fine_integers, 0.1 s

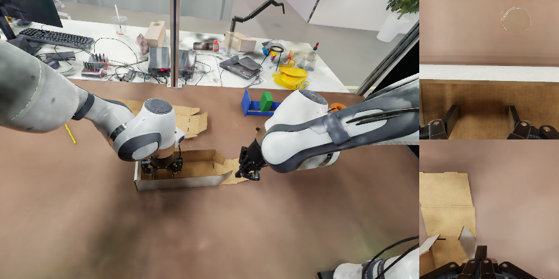R 344 -212 117, -1 25 -97, -100 -6 0, 1. L 405 50 9, -1 1 -100, 6 -100 -1, 70. Camera 3 2 717, 63 -16 -76, -9 -99 13
34358,-21243,11721,-21477,20284,2737,147,40513,4990,853,-31314,-999,100,6960

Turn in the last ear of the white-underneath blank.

34681,-21169,9867,-21443,20247,2814,202,40585,4693,-1144,-31344,-1034,-14,7000
